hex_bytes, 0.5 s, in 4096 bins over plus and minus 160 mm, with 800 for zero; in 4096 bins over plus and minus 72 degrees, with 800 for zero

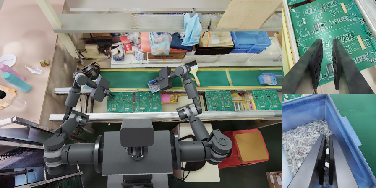R 128 1155 552, -61 79 3, 0 -4 100, 3. L -196 1126 429, 59 80 -15, -30 4 -95, 11. Camera 1302, 2 93 37, 100 -2 0

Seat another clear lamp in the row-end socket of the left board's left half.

AA969A6CD819831805FFF800800800800800800E18
